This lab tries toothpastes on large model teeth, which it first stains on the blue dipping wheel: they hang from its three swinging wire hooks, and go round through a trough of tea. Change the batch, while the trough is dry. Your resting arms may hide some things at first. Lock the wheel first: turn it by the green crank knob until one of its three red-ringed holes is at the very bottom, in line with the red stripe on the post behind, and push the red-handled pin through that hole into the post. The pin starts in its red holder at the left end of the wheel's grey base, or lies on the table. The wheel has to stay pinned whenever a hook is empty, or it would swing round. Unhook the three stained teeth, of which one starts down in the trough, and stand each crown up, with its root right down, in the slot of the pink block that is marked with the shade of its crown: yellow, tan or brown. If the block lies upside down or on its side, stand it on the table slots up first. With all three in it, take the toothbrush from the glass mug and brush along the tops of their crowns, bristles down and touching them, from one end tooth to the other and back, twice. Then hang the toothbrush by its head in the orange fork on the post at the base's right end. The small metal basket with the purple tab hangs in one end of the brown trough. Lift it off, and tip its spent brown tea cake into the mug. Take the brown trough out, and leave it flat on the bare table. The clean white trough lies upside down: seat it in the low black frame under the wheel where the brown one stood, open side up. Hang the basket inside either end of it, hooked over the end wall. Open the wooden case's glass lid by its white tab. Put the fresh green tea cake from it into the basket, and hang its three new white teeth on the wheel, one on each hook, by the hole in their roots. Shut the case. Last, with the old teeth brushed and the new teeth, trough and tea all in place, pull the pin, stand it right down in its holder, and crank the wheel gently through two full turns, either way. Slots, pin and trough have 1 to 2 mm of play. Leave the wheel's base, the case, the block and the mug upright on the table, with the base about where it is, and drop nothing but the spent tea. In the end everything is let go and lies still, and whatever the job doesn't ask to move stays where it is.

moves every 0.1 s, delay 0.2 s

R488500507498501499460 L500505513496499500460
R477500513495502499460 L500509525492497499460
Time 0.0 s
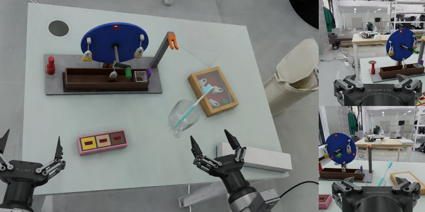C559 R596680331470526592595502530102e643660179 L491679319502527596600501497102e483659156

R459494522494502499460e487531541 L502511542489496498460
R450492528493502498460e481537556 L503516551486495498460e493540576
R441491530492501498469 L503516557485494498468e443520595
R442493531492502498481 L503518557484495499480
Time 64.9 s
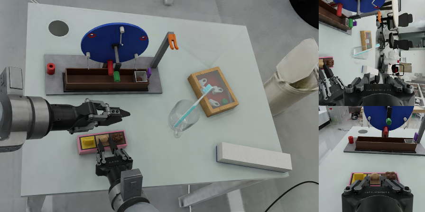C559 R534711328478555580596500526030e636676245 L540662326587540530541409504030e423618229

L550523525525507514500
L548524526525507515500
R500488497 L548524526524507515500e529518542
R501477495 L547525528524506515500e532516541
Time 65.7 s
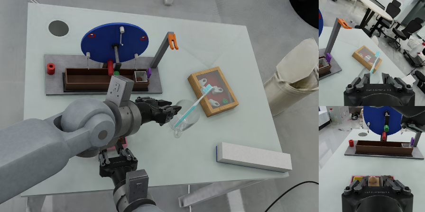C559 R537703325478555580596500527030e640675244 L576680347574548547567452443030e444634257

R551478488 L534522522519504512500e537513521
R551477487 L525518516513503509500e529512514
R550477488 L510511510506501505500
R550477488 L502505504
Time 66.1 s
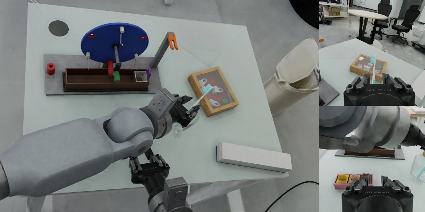C559 R556696321478556580596500526030e657667239 L593688356570545556568485428030e459639269

R548478488 L498501502
R547479489e547452482
R537483491e536458485
R528487493
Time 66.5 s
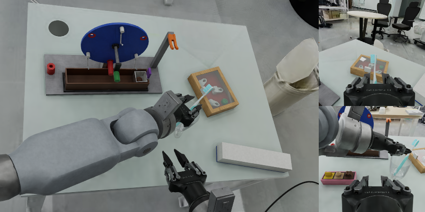C559 R576688316478556580596500526030e677652234 L594690357569545557568488427030e462640270

R513493496
R504496499
hold
hold
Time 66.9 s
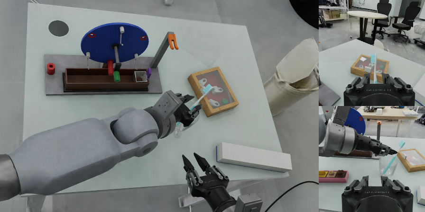C559 R585684314478556580596500526030e687640231 L594690357569546557568489427030e462640270

hold
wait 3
L504503504498503498500
L508506507496505497500
L506507511496505497500
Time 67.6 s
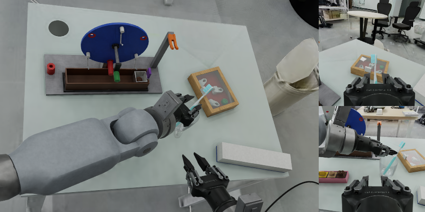C559 R585684314478555580596500526030e687640231 L595691357569546556567488427030e462640270

L505504508497503498500
L503504507
L506503503
L507503503
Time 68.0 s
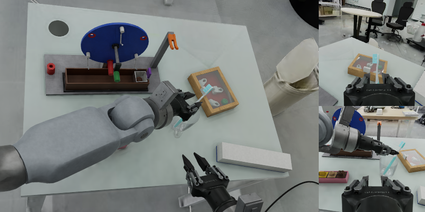C559 R585684314478555580596500526030e687640231 L597693361574546550562483424030e465639273

L507503503
L507503502
L505502500
L503501499
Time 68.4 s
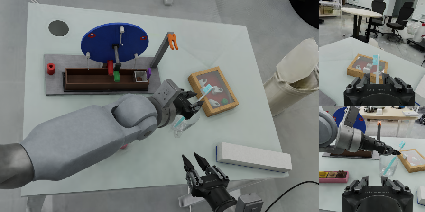C559 R585684314478555580596500526030e687640231 L599694362574546550562483424030e467640274

L502501499500501499470
L502501498500501499470
L500501499500500500481
hold
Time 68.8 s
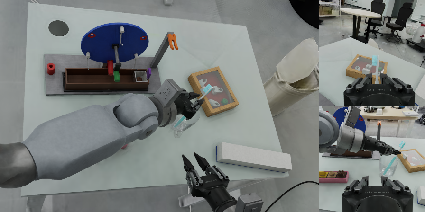C559 R585684314478555580596500526030e687640231 L599694362574545550562482423012e468640274

hold
L501501498
L501501498
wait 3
L503489505
L505477510
L505463513
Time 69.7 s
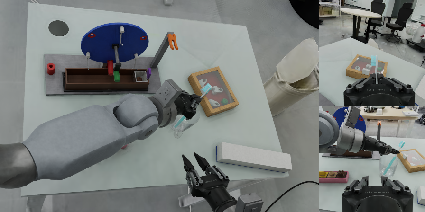C559 R585684314478555580596500526030e687640231 L600694362574546549562482423004e468639275

L504455513
L503454510
L503454509
L487465500498498493497
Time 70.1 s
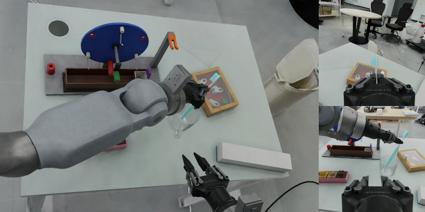C559 R585684314478555580596500526030e687640231 L601682366574546549562482424004e467636277

L470475492496495487497
R493503507499497502500 L453493483492493482497
R486505514497494503500 L451496476491492478497e459527446
R481507526497491504500 L448507476491492478497e464528441
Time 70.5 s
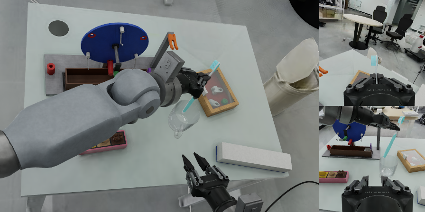C559 R584684314477556580596501527030e687640231 L593670365577539551563471428004e460635272

R475507532496489507500 L450514476492492479497
R476509535495489507500 L452520480492492480497
R476508536496489506500 L454525481492493481497
R481506530497492504500 L464522487494494486497
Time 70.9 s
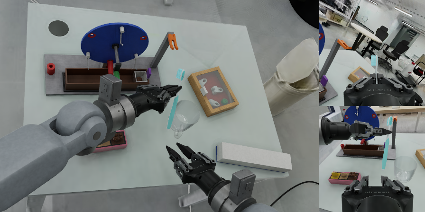C559 R574688322460559570590513541030e686640237 L572673355580521556557444440005e446644250

R488505523498494503500 L470519492496495491497
R494503512499497502500 L485506498498497495497e499507486
R501502507 L493502502e501505493
R500501502 L498497504
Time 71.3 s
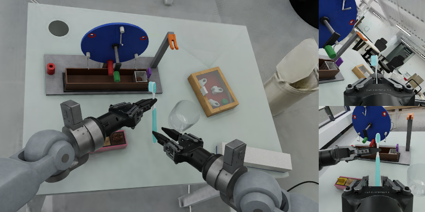C559 R566690332448559562584520551030e683643243 L559682349579511560549429449005e441647238

L499496503
L499497502
L499498501
L499498501
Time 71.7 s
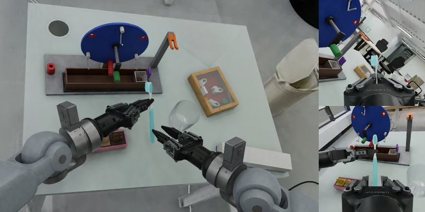C559 R566690332448559562584521551030e683643244 L559682350579511561549429449005e442648236

L499498502
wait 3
R497504504
R495507506499500499500
R494508506498499498500
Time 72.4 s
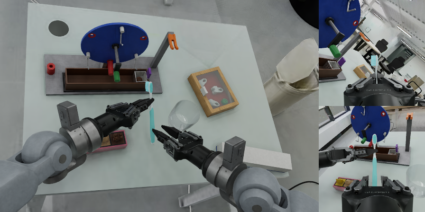C559 R566691333448559562584520551030e682644244 L559681350579510561549429449005e442648236

R495505505e497499512
R496504504e499497511
R497505504
R497505504
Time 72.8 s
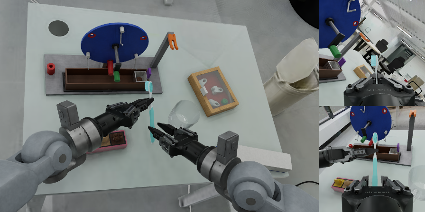C559 R563693335449560561584520551030e680645247 L559681350579510561549429449005e442648236

R496505504
R496504503
R498503501e501496506
Re502495505
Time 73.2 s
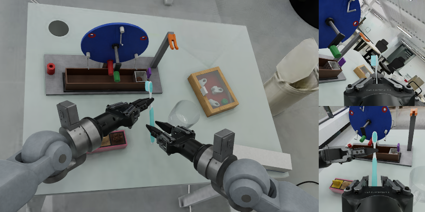C559 R563694337449561561584519551030e679646249 L559681350579510561549429449005e442648236

R501501500500500500470
R501500500500500500470
R501501499500500500481
R500500499500500500489
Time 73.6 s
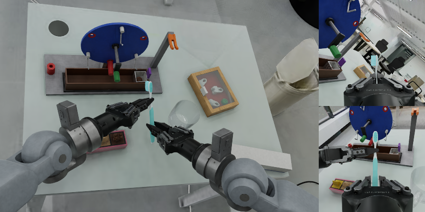C559 R562695337449560561584520551012e679645250 L559681350579510561549429449004e442648236

R500500499500500500489
R501500499500500500489
R501501499
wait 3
L500500500500500500525
L500500500500500500525
L500500500500500500520
L500500500500500500506
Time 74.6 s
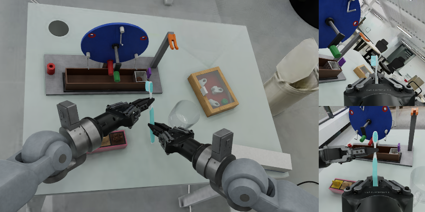C559 R562695337449560561584519551012e679645250 L559681350579510561549429449022e442648236

hold
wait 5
L491499492
L482498485
R499501502500494497490 L472500476
